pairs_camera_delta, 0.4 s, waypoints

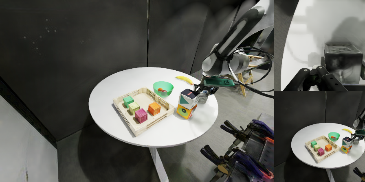R 451 43 689, 4 82 56, -98 -7 17, 56. Camera 476, -4 -82 -57

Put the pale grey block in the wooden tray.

position x=-2 y=-14 z=-11 grip=-47
